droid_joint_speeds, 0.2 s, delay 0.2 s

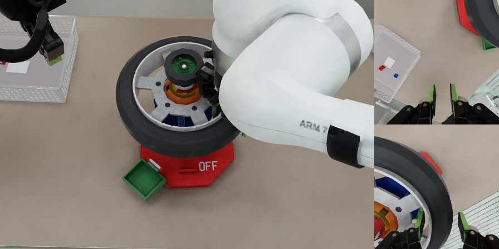R joints 60 -16 -14 -125 -3 110 86, 335 -72 226, -1 0 -100, -60 -80 0, 54. L joints -49 -20 23 -119 9 100 24, 428 235 286, 1 0 -100, -78 -62 0, 23. Camera -13 -8 861, 47 2 -88, 2 -100 -1

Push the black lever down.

[0.00, -0.14, -0.01, 0.17, 0.02, -0.25, -0.02, 0.35, 0.00, 0.00, 0.00, 0.00, 0.00, 0.00, 0.00, 0.72]
